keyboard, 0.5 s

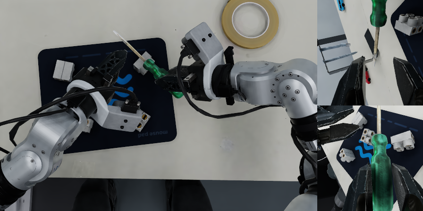R 37 628 137, -77 62 17, 58 58 57, 24. L -43 614 160, 48 51 71, -31 86 -40, 33. Camera 728, 4 99 14, 100 -4 0

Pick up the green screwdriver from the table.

R> x24 L> d12 f10 w18 x1
